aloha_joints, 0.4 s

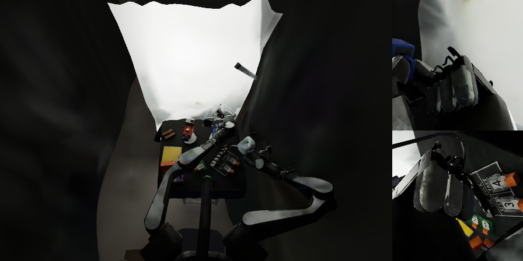R joints -35 -39 45 -127 -17 44, 424 -270 91, 0 1 -100, -92 -40 0, 97, tips 26 133 65, 32 7 74, 20 72 4, 37 72 -9, 51 70 -22. L joints 4 -135 134 70 43 13, 606 -101 145, 1 0 -100, 97 -24 1, 6, tips 28 -88 78, 26 -55 80, 14 -73 20, 29 -74 7, 44 -78 -6. Camera -118 18 1182, 54 2 -84, 1 -100 -1
[0.066, -2.352, 2.334, 1.218, 0.757, 0.228, 0.06, 0.028, -0.088, 0.078, 0.026, -0.055, 0.080, 0.014, -0.073, 0.020, 0.029, -0.074, 0.007, 0.044, -0.078, -0.006, -0.612, -0.674, 0.788, -2.217, -0.298, 0.772, 1.00, 0.026, 0.133, 0.065, 0.032, 0.007, 0.074, 0.020, 0.072, 0.004, 0.037, 0.072, -0.009, 0.051, 0.070, -0.022]

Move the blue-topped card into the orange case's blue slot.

[-0.014, -2.132, 1.982, 1.158, 0.766, 0.316, 0.00, 0.028, -0.088, 0.078, 0.026, -0.055, 0.080, 0.014, -0.073, 0.020, 0.029, -0.074, 0.007, 0.044, -0.078, -0.006, -0.612, -0.674, 0.788, -2.217, -0.298, 0.772, 1.00, 0.026, 0.133, 0.065, 0.032, 0.007, 0.074, 0.020, 0.072, 0.004, 0.037, 0.072, -0.009, 0.051, 0.070, -0.022]
